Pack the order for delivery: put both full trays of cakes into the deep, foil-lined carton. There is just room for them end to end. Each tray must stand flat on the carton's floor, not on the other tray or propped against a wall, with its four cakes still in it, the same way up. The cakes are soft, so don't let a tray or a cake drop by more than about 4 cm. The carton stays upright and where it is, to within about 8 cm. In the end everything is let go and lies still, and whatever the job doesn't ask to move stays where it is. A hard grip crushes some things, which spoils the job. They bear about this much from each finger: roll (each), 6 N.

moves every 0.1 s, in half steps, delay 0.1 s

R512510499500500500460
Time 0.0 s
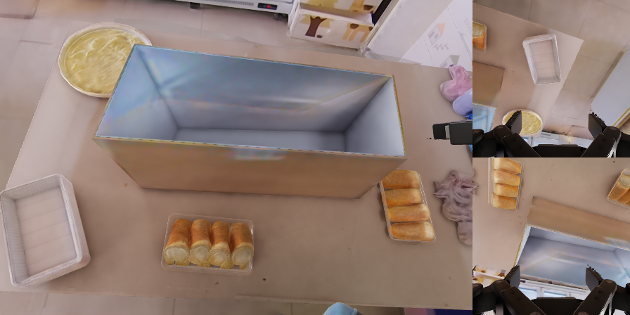C565 R591583302489589545403500476087 L413584259488588545403499475088

R522520501500500500460
R552548499498502500460
R570564500496502500460
R594586499488506503460
R600592501480508505467
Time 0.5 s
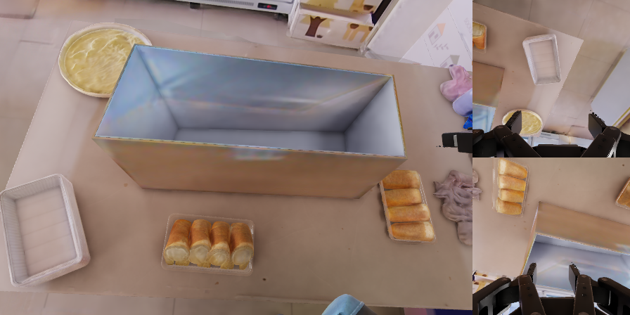C565 R603594301489590542403499477034 L413584259488588545403499475088

R606602498474512507480
R604602498474512507500
R602604498474512507500
R600604499474512507500
R598608497474512509500
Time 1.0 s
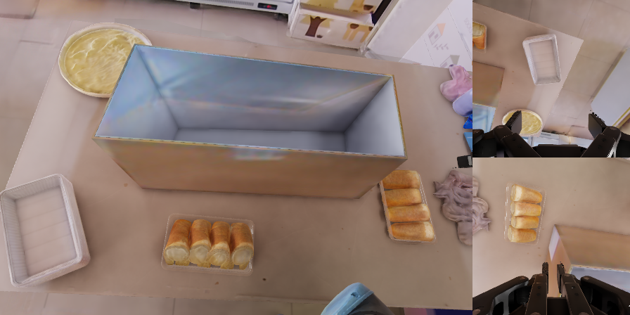C565 R624614301487596527401491486014 L413584259488588545403499475088

R594610497474514509500
R590614499474514509500
R588614499474514509500
R582620498477512511500
R576622498479512511500
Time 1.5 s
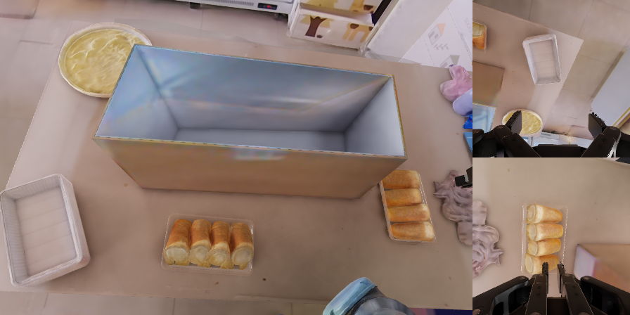C565 R644640301482598509402482499014 L413584259488588545403499475088

R558620499484508509500
R546614500492504504500
R524586499
R512562499
R502528500
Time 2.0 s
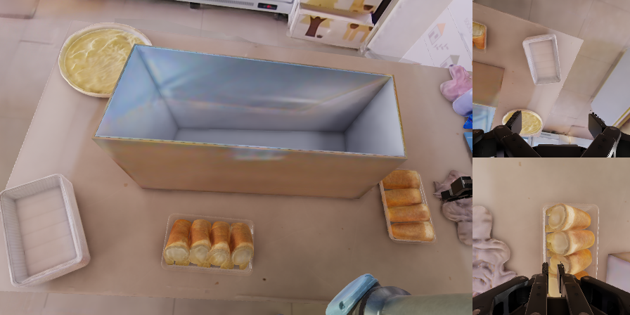C565 R655663301477597501403477505014 L413584259488588545403499475088

R502514500
hold
hold
R500512498
R500524498
R502548494498498500500
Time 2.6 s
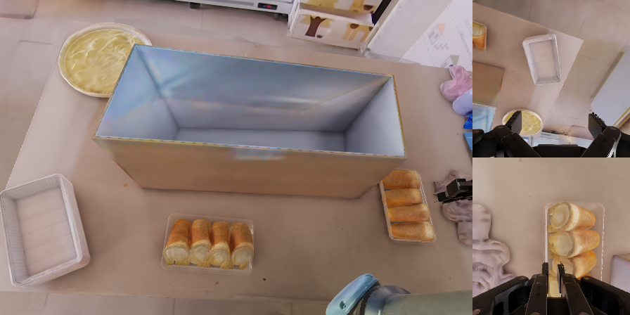C565 R655667301478597501403477505014 L413584259488588545403499475088

R504564492498496500500
R502562494
R500546496
R500526500
R498520500
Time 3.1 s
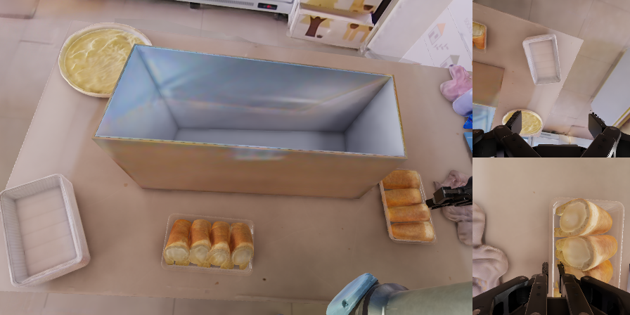C565 R655678299478597500403478503014 L413584259488588545403499475088

R500516500
R498516500
R500510500
R500504500
R500502500500500500486
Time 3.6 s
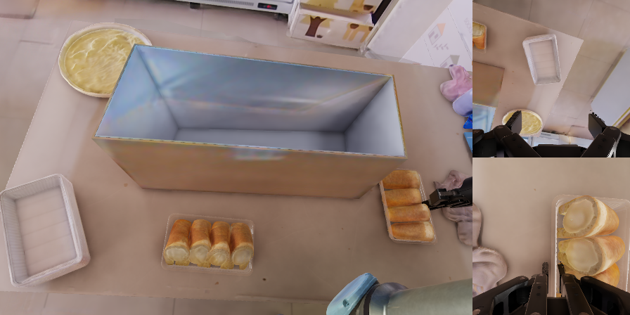C565 R655681299477597500403477503014 L413584259488588545403499475088

R502500500500500500486
R500500500500500500487
hold
R500490500
R500480500500500502500
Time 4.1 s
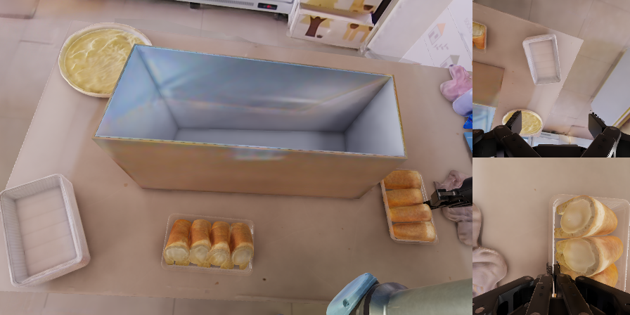C565 R655681299477597500403477503003 L413584259488588545403499475088

R500468500
R502464502502500504497
R502476502
R504488502
hold
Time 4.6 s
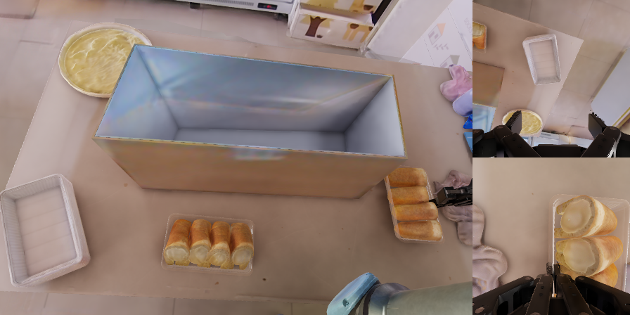C565 R655676299475597500403475503003 L413584259488588545403499475088

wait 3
R500480502
R500464502
R500420500
R500390500
R498356502
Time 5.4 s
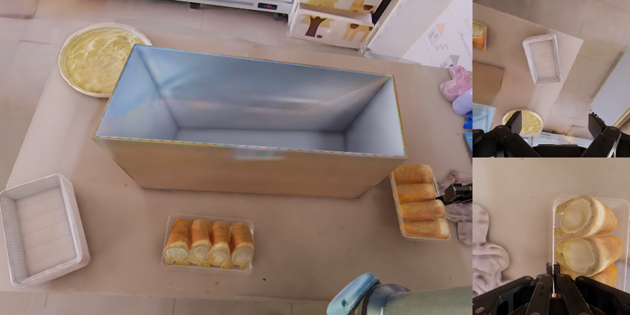C565 R655667299475597501403475503003 L413584259488588545403499475088

R496348502
R492342504
R488342507
R471350518500490500497
R455356526500482500497
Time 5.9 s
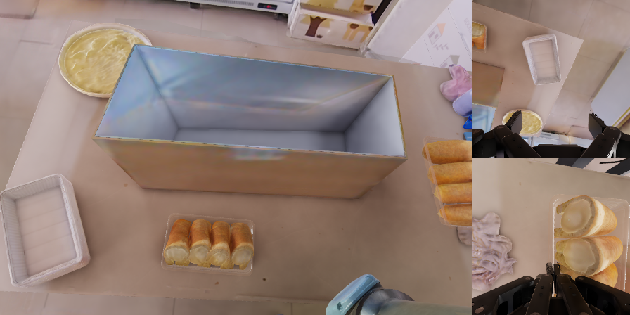C565 R654633300475597501403475503003 L413584259488588545403499475088

R424394544500458500497
R407426555500444500497
R387468564500428500497
R387484566498426500497
R385500566498424500497
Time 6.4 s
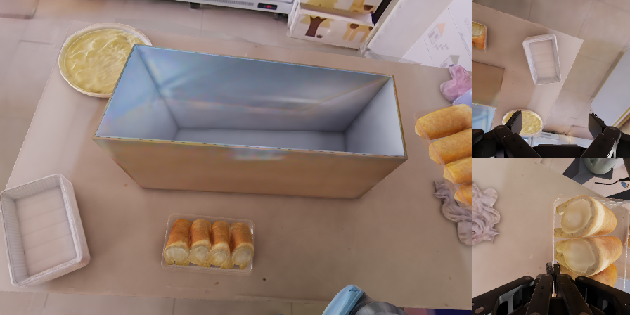C565 R633613313478597490411476461003 L413584259488588545403499475088

R386504568498424500497
R385508566500424500497
R386510568500424500497
R385510566500424500497
R386510568498424500497
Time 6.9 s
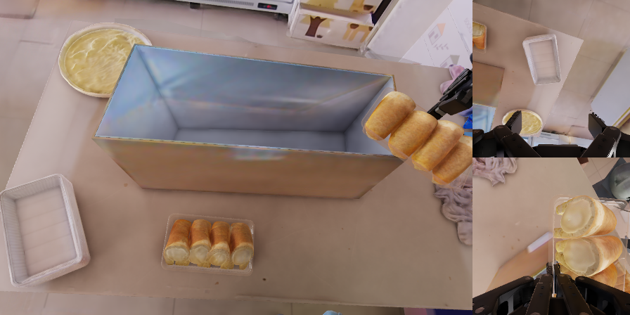C565 R607614328487597480448476418003 L413584259488588545403499475088

R386508568498424500497
R386508568498424500497
R387506566500440500497
R389506564500456500497
R417504551498480500497
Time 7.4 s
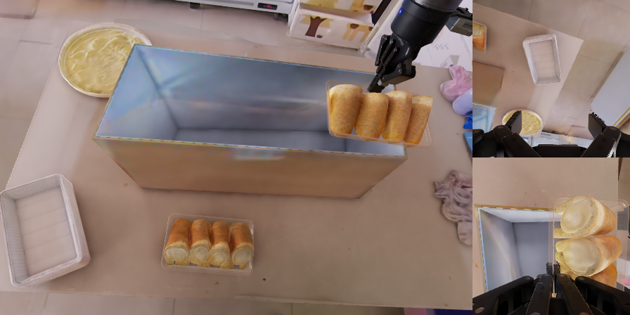C565 R584615342498597476493476403003 L413584259488588545403499475088

R438504535498490500497
R473504515
R486504507
R500504500
hold
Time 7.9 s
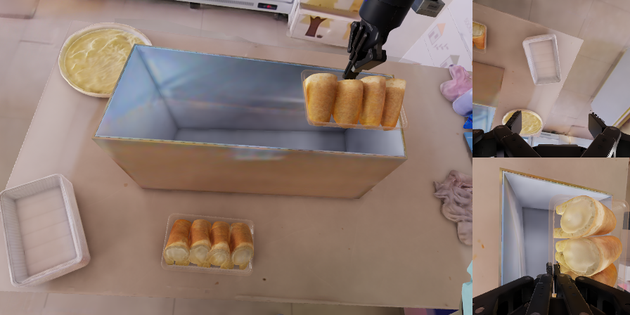C565 R574615347500597475499475403003 L413584259488588545403499475088

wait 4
R500518496502502500497
R500532492504502500497
R499572486510502499497
R499598484516500499497
R499632484520500499497
R499642488522500501497
